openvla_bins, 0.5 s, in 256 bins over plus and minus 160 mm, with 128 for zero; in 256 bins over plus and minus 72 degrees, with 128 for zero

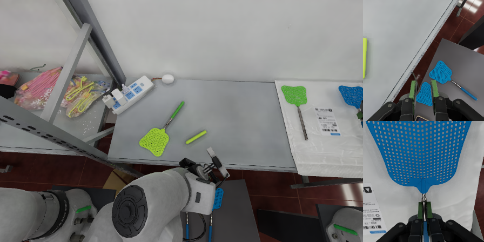R 728 -24 670, 2 49 87, 100 6 -5, 8. L 73 180 554, 45 13 89, 53 76 -37, 27. Camera 654, -3 -42 -91

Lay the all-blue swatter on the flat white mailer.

128 129 131 128 128 128 1 128 128 128 128 128 128 75
